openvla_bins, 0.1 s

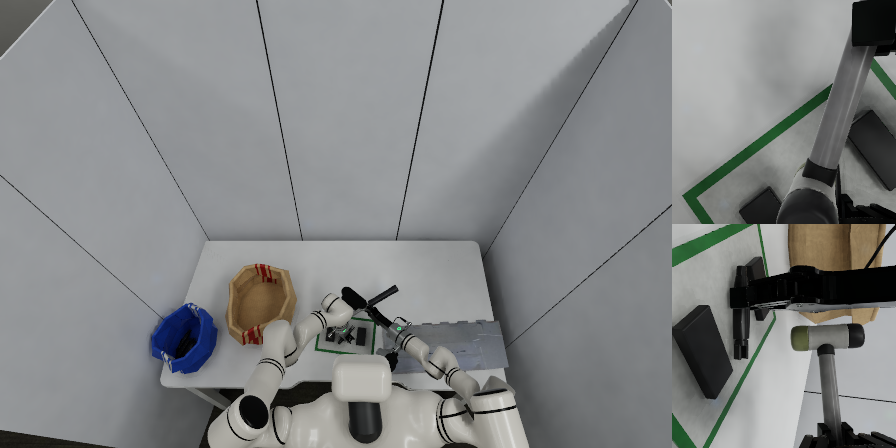R 103 294 1425, -62 -38 69, -32 -68 -66, 13. L 28 406 1454, 8 50 86, 74 55 -38, 15. Camera 1459, -3 -54 -84

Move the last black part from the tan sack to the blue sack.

129 130 129 127 129 128 0 128 128 128 128 128 128 44
